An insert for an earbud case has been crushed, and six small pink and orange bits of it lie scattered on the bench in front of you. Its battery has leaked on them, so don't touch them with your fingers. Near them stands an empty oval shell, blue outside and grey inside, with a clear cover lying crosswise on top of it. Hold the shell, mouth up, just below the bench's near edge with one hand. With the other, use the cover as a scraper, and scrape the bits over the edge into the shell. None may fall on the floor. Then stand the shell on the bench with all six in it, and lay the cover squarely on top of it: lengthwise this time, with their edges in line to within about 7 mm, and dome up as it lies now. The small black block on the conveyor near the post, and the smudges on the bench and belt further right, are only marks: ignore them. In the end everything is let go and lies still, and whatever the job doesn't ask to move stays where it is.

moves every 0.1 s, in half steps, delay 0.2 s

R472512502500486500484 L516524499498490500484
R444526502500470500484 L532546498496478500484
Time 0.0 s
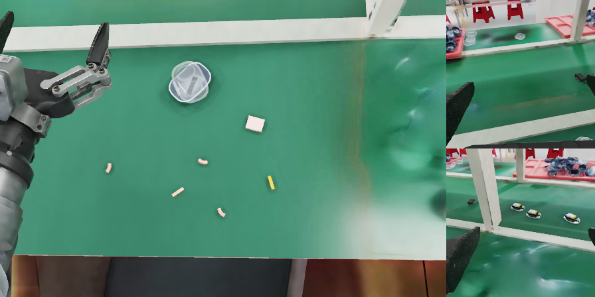C576 R584622287477527593597499525099e594630130 L449622320514527595599499486099e392637179

R458526501500478500488e546468503 L542542495496486498488e522518529
R460530503498482500500e540468503 L542542495498490498500e508506530
R442534500498478500500 L536550498498486502500
R434538501498476502500 L554566494496486500500
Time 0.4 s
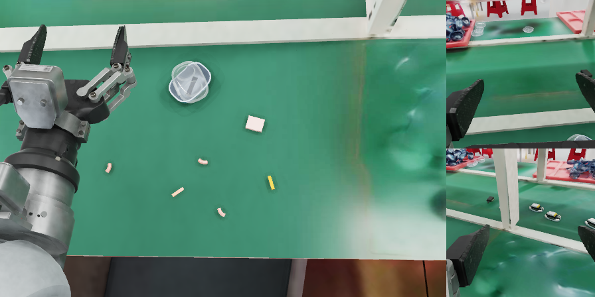C576 R576625287463527589592499538086e599627132 L453628319503528596600499497085e397642181

R456524503500484502500 L538544497496490498500e528516524
R456524503500484500500 L536546498496490498500e524514528
R442528504500480500500 L536546499498486502500
R432532503500476500500 L552566496496484500500
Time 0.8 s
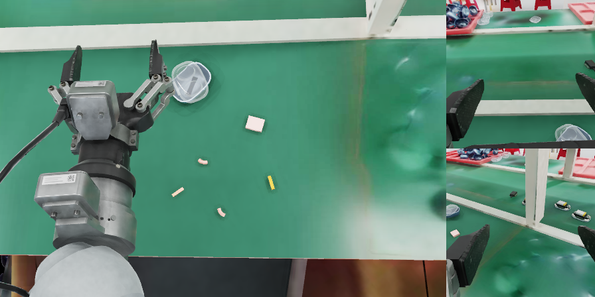C576 R563632287450527582585499552085e605625136 L461639319492530595600499509085e406647186

R454522503500484500500e526494526 L536546498498490500500
R456522503500484500500 L534548498496490500500e539516517
R442528502500478502500 L532550498498484500500e552518520
R432534503500474502500 L550562497496484498500
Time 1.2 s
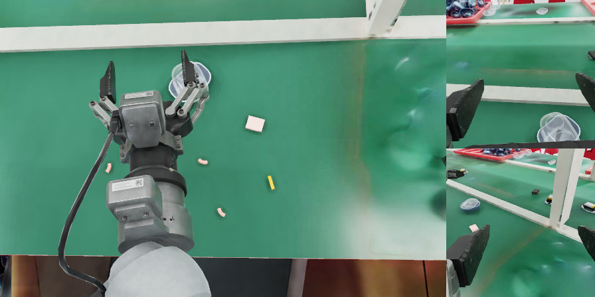C576 R552637288439527574577499564086e610625142 L467648318482531593598499519085e416652188

R456524505500484500500 L534546498496490500500
R456522505500484500500 L528538500496490500500
R446524502500480500500 L522532500498484500500
R444528504500480500500 L530536498498486500500
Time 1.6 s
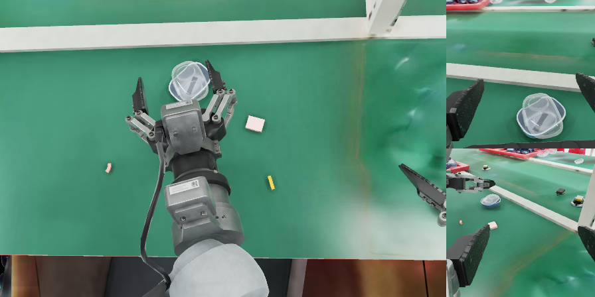C576 R543641288430526566569500573085e613626149 L473656317475533591596500527085e426654191

R454522503500484500500 L522532498498488500500
R476512504500492500500 L512520499498494500500
R480508503500490500500 L506506502
R478510502500488500500
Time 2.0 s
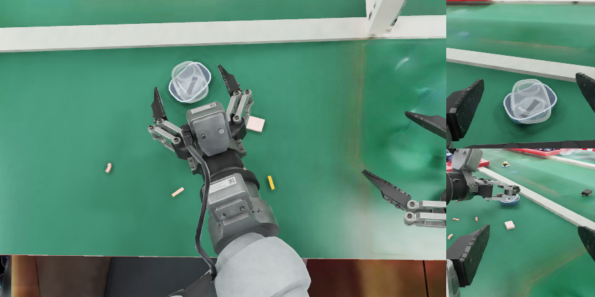C576 R534646288423526558561500580085e615628157 L477662317468534588594500534085e433656192

R478512504500488500500
R482510503500490500500
R486508503502492500500
R488506503502494500500
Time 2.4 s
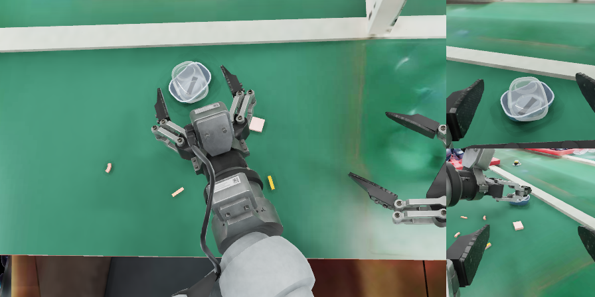C576 R530648288419526552554500584085e615629162 L477662317468534588594500534085e434656192

R486506501500494500500
R486506501500492500500
R488504501500494500500
R496502504
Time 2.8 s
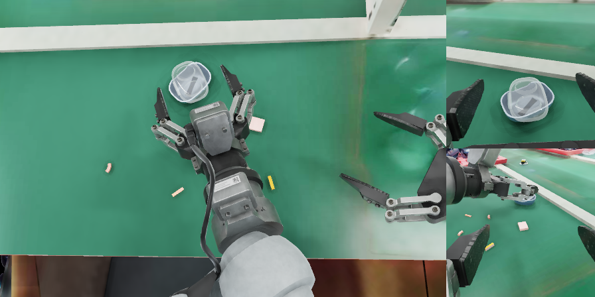C576 R527649288416526548549500587085e615630165 L477662317468534588594500534085e434656192

hold
hold
hold
hold
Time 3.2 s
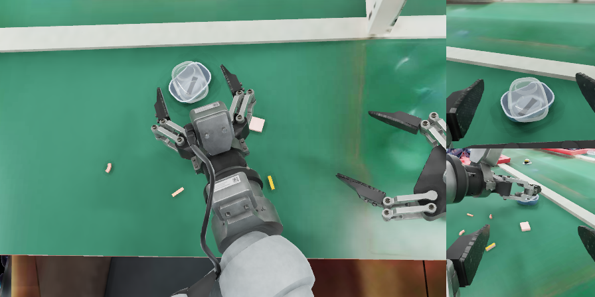C576 R526649288416526547549500587085e615630166 L477662317468534588594500534085e434656192

L496516504
L493532509
L490542507
L490542505
L494534500
L496528496
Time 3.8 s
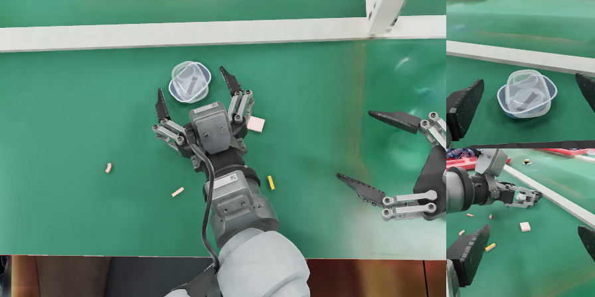C576 R526649288416526547549500587085e615630167 L476668319468534589594499534085e433656192

L500516496500502500460
L500508496500502500460
L500504496500500502469
L500502496500500500483
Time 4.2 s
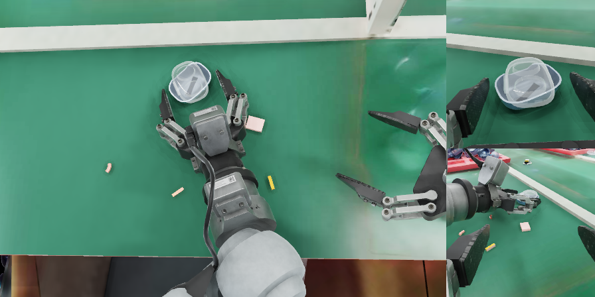C576 R526649288416526547549500587085e615630167 L476671319469534589594499534062e433656191

L500502496498500500483
L502502498498500500483
L500498498500502500490
L500494498
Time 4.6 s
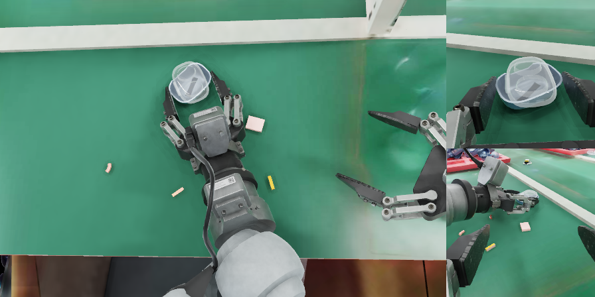C576 R526649288416526547549500587085e615630167 L476671319468534589594500534062e432656191

L500490498500518500490
L502488500500530500490e414478498
L494490500500536502490e391468496
L502486502502540500490
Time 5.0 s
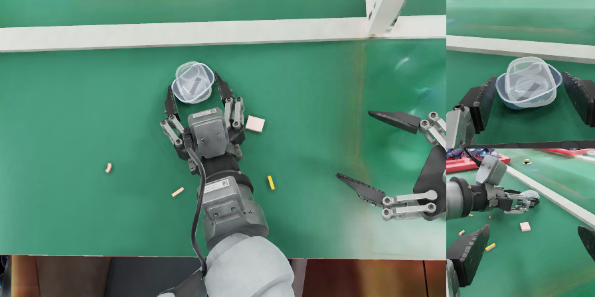C576 R526649288416526547549500587085e615630167 L476671318479535591597500523062e424653190

L498486500502540502490
L496490500502538502490
L496494500502538500490
L494494502502540500490
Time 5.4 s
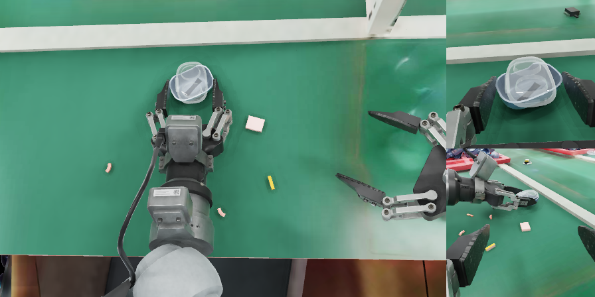C576 R526649288416526547549500587085e615630167 L478670318506534594600500494062e403645189

L492494505502540502490
L492494507502538502490
L492498507502534502490
L490502507502532502490
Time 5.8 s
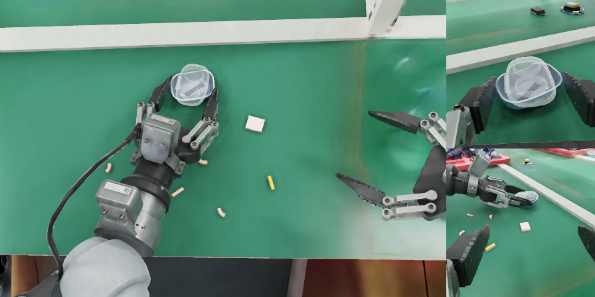C576 R526649288416526547549500587085e615630167 L479671317534534588593498464062e388633189

L490502507500520502490
L487504509500510504490
R475506514 L496502504500504502523
R452512525500498500500 L496502504500500502523
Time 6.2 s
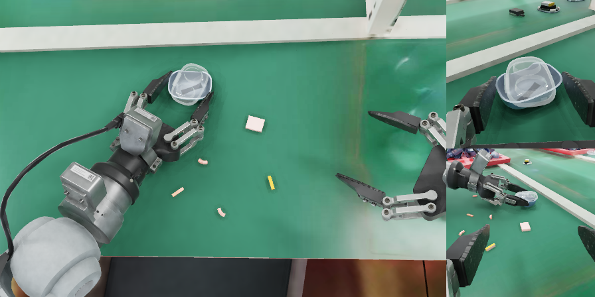C576 R526650289416526547549500587085e614632169 L478671318548534581586499450064e381627191

R436514533 L498500502500500500519
R436514537500498502500 L500498502500500500506
R440512534
R442514536500498500500 L491492489
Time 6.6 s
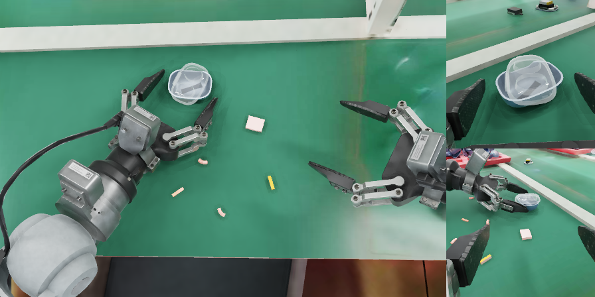C576 R515652294415526546548500588085e610636175 L478671318548534581586499449084e381626191

R440514536 L484486475
R440514536500498500500 L482486467
R440514534 L479482455
R440516536500498500500 L472478446
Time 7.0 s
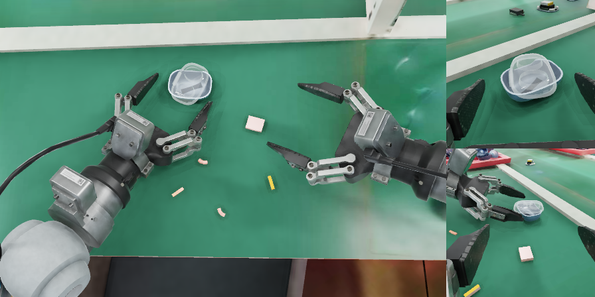C576 R503655301414526545546500589085e602642184 L475670315547534581587500450084e378622188

R440516534 L472478444
R442516536498498500500 L479480451
R448514532 L483484459
R456512529 L486486467
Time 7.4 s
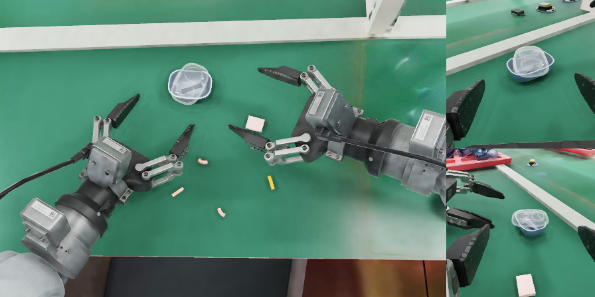C576 R491658308414526543545500589085e594646193 L469666305547534581587500450084e372614183

R465512522500498500500 L490490475
R481506513 L495492484
R485504511 L499496492
R483504511
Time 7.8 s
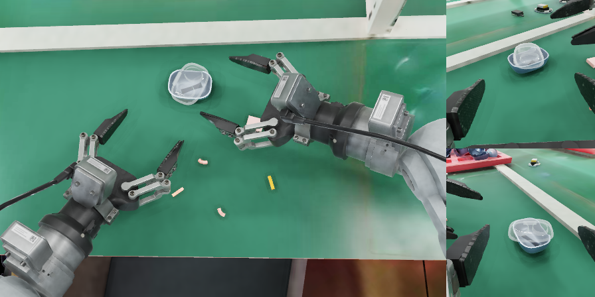C576 R484660312413526542544500590085e589648199 L467664300547534581586500450084e369608180

R481504511
R487504511
R487504509
R487504509
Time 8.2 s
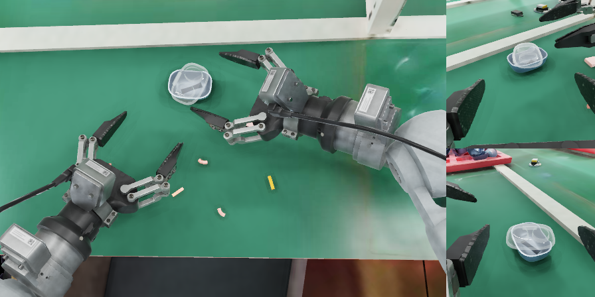C576 R481661314413526542544500590085e586648201 L467664300547534581586500450084e368607180

R489502509
R491502509
R494500504
hold
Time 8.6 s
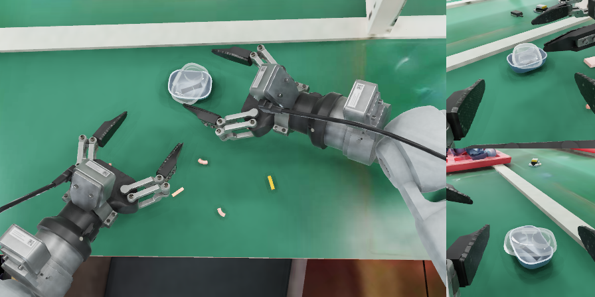C576 R478662316413526542544500590085e585648203 L467664300547534581586500450084e368607180

hold
hold
R490512503500498500500
R480522505
R480532503
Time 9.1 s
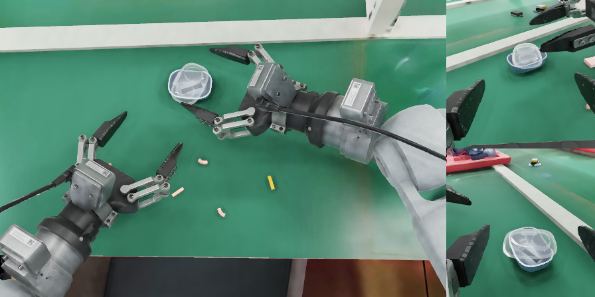C576 R478662316413526542544500590085e583649203 L467664300547534581586500450084e368607180

R488534503
R496528502
R500522502
R500512500500498500460
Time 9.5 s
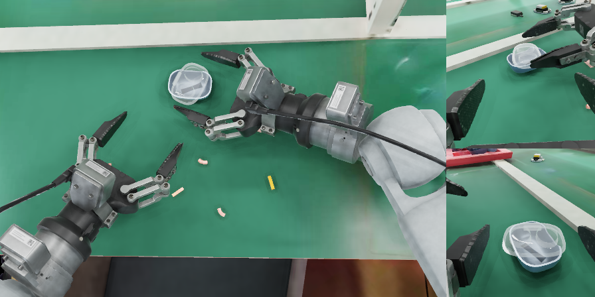C576 R475668316413526541543500590085e581649205 L467664300547534581586500450084e368607180

R500506498500498500460
R500500500500500500469
R500500500500500500485
R500500500500500500485
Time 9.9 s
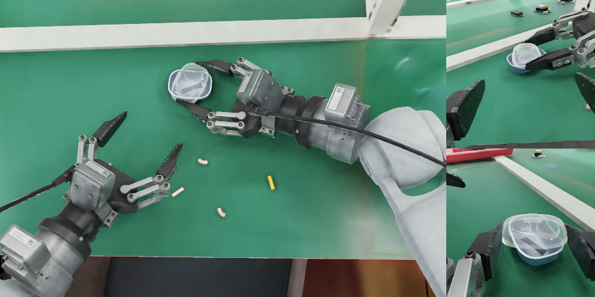C576 R475669317413526541542500591061e581649205 L467664300547534581586500450084e368607180

R500500500500500500485
R500490500
R500480500
R508468501495510490490
R516462503491522483490
R527456490491524481490
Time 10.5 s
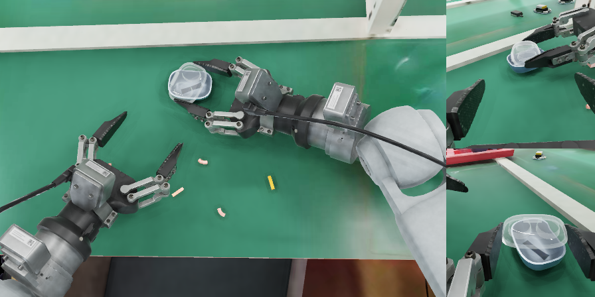C576 R475668317415530543545501589061e582649204 L467664300547534581586500450084e368607180

R541466481491522481490e528496476
R557478484489524481490e531492480
R557484484487524481490
R557488482487522481490
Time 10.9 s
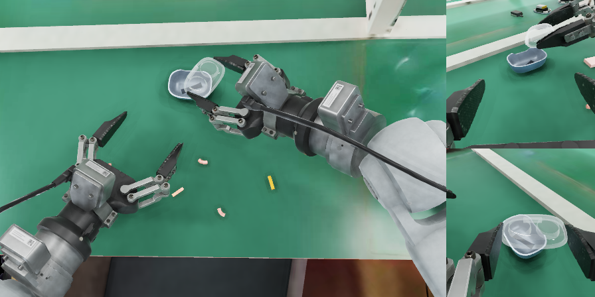C576 R484662315429546554561501579061e590645203 L467664300547534581586500450084e368607180

R561490482486520477490
R561494480484520477490e616352588 L511502517
R559494480484520477490e575372573 L520502533
R535492490493510484490 L516498529
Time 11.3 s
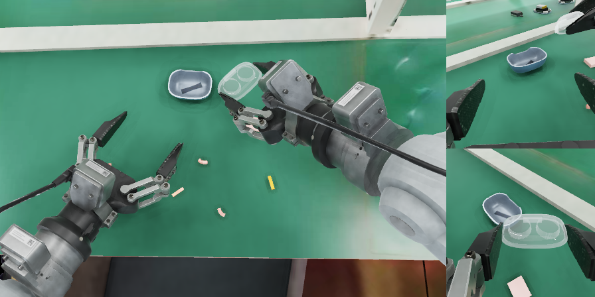C576 R496661312446561558574503567061e608629211 L468664300547535581586500450084e369609181

R522492492493508490490 L514500531
R527500490489512491490 L518504533
R528494494491512491490e514452529 L520502535
R522494496493510492490 L516502527
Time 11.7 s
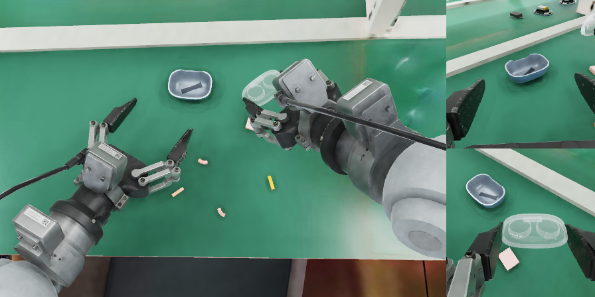C576 R504661310458571557581501558061e616614220 L472664307547534581586499450084e372615184

R516494499494508494490 L512502521
R512498495494508494490e501472520 L511502517
R510496497494506494490 L509502517
R510496497494506496490 L509502515
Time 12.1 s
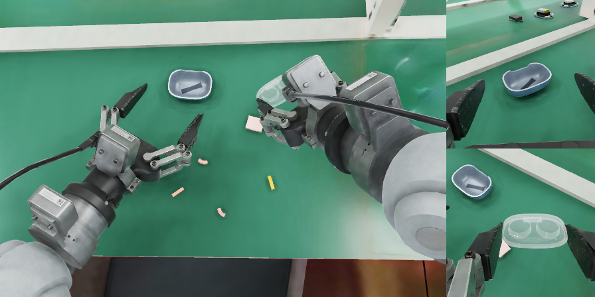C576 R507660309465575556585500553061e616609224 L474664311547534581586499450084e375619186

R510496499494508496490 L507502516
R510496499494508496490e502462524 L509502515
R506496502e506452526 L507502512
R508496505 L505500508
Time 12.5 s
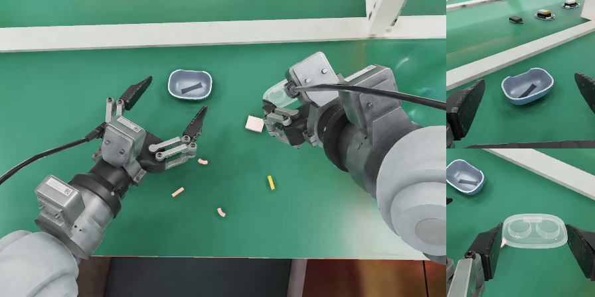C576 R508660308469579553587501549061e616605227 L475664313547534581587499450084e376621188

R504502502
hold
hold
hold
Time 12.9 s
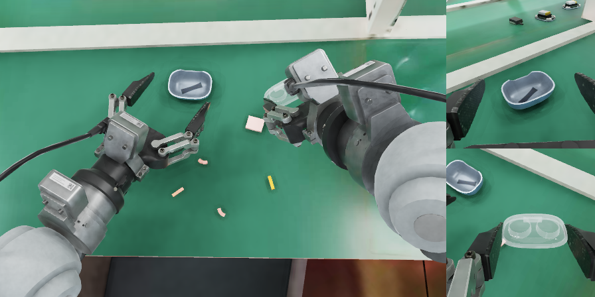C576 R510660309470579554587500549061e617600229 L476664314547534581586500450084e378622189

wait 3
L505510510
L510518521
Re503468512 L507526520
Re505458516 L503530514
R504498500 L500526506
L500520502
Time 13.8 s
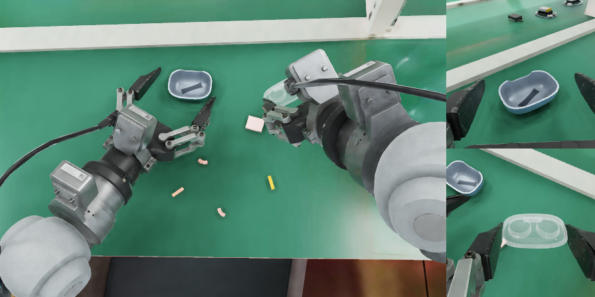C576 R510660309470579554587500548061e617598230 L478670317547534581586500450084e380625191

Re501472512 L500508502502500500461
Re501470512 L500504500500500500461
L500502500500500500470
L500500500500500500483
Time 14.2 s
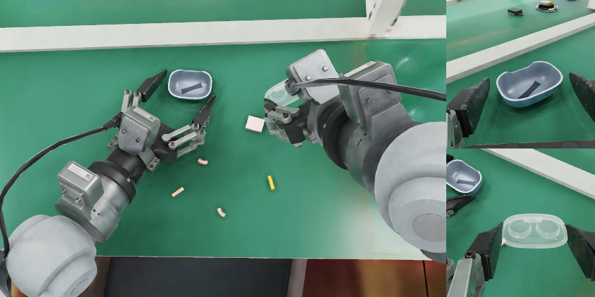C576 R510660309470579554587500549061e618595231 L478671318547534581586500450062e381626191

L500500500500500500483
L500500498500500500483
L500478496
L499456492
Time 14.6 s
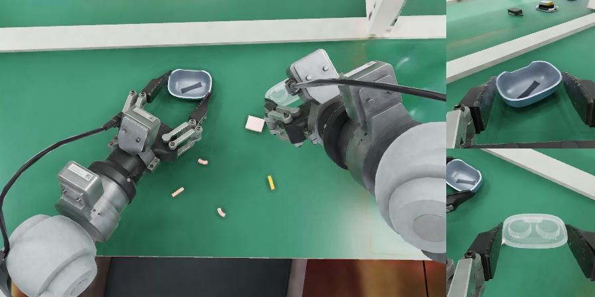C576 R510660309470579554587500548061e618593232 L478671318547534581586500450062e380625191

Re499472512 L502454466
Re499466514 L506466441502498500490
L509484431
R498500498496510496490 L513488429500500498490
